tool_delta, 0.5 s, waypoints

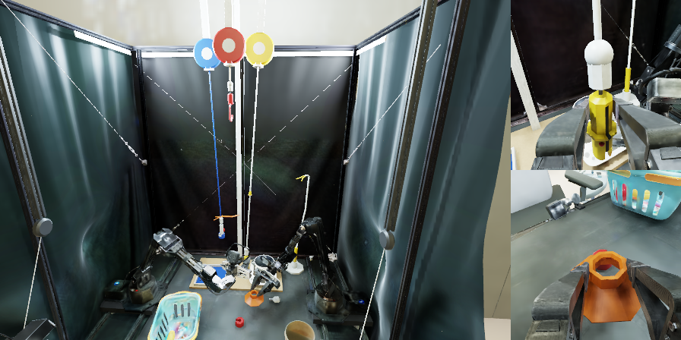R 5 910 980, -66 23 -72, -74 0 68, 38. L -39 776 1057, 50 -3 87, 87 0 -50, 20. Camera 1026, 0 28 96, 100 -1 0

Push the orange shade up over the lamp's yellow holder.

R506554472484501503462 L488503492499500502480
